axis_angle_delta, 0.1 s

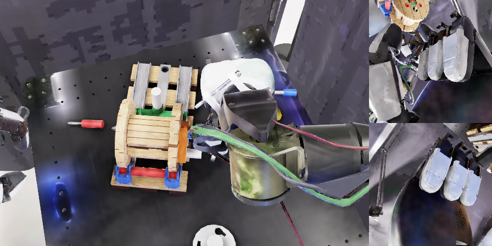R 451 -57 125, 15 44 -89, -92 40 4, 22, tips 33 94 70, 33 46 76, 25 75 6, 39 75 -6, 52 74 -22. L 456 211 182, 0 -65 -76, 91 -32 28, 25, tips 23 -94 69, 22 -42 71, 23 -72 9, 39 -70 -3, 56 -67 -12. Camera 171 74 698, 47 -14 -87, -29 -96 0

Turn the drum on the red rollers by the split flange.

right position: 0.0 0.0 0.0; gripper: 2.8; thumb: 0.0 -0.1 0.0; index: 0.0 0.0 0.0; little: 0.0 0.0 0.0
left position: 0.0 0.0 0.0; rotation: -0.04 0.55 0.84 0.1; gripper: 3.1; thumb: 0.0 0.1 0.0; index: 0.0 -0.1 0.0; middle: 0.0 0.0 0.0
